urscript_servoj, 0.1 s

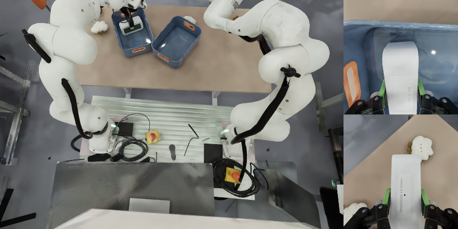R joints -19 12 44 -108 -45 122 91, 640 -268 179, 38 -37 -85, -69 -72 0, 47. L joints -13 19 1 -104 0 123 54, 619 270 64, -1 -1 -100, -90 -43 1, 47. Camera -209 -16 1050, 26 1 -97, 5 -100 1
servoj([-0.3380, 0.2070, 0.7672, -1.8861, -0.7834, 2.1250, 1.5815]) # right
rq_move(109) # right
servoj([-0.2316, 0.3231, 0.0177, -1.8188, -0.0041, 2.1444, 0.9354]) # left
rq_move(108) # left

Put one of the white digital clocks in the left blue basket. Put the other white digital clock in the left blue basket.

servoj([-0.3393, 0.1552, 0.7913, -1.9558, -0.7616, 2.2282, 1.4856]) # right
rq_move(234) # right
servoj([-0.2318, 0.3136, 0.0182, -1.8010, -0.0038, 2.1177, 0.9345]) # left
rq_move(50) # left
